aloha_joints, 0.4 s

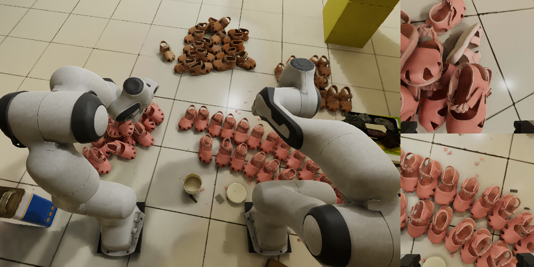R joints 1 -39 -1 -159 -1 120 44, 323 -312 322, -1 -1 -100, 3 -100 1, 78. L joints -10 3 5 -151 42 174 -61, 475 234 182, 36 5 -93, 82 -49 29, 78. Camera -182 -6 1109, 48 -1 -88, 0 -100 1
[-0.166, 0.049, 0.092, -2.638, 0.725, 3.030, -1.067, 1.00, 0.009, -0.686, -0.010, -2.782, -0.019, 2.089, 0.768, 1.00]

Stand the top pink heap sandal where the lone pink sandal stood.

[-0.173, 0.175, 0.150, -2.564, 0.896, 3.097, -1.195, 1.00, 0.009, -0.686, -0.010, -2.782, -0.019, 2.089, 0.768, 1.00]
